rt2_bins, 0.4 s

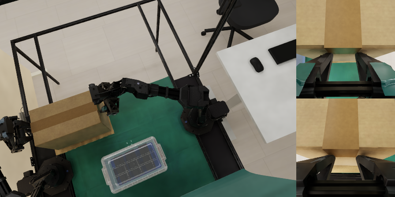R -187 -357 203, -1 68 -73, 100 0 -1, 38. L -186 -41 204, -1 -69 -72, -100 3 -1, 38. Camera 118 90 1105, -28 10 -96, 37 93 -1

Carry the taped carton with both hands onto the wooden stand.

0 128 121 117 128 128 128 100 129 133 109 128 128 128 103
